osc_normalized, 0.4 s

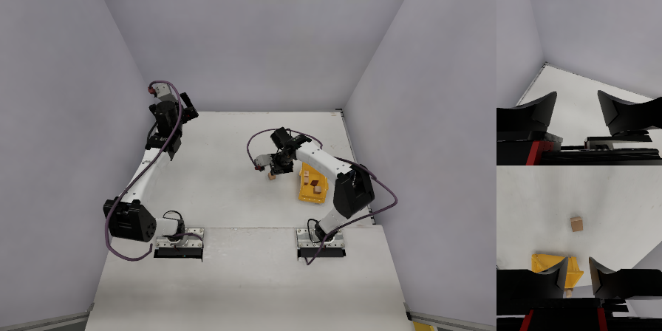R 298 -153 120, 14 20 -97, 96 23 19, 46. L 439 287 341, 96 19 -19, 23 -94 24, 92. Camera -170 12 967, 49 0 -87, 0 -100 0

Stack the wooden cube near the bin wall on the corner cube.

[-0.059, -0.267, 0.091, 0.133, 0.036, -0.141, 0.13, 0.000, 0.000, 0.000, 0.000, 0.000, 0.000, -1.00]
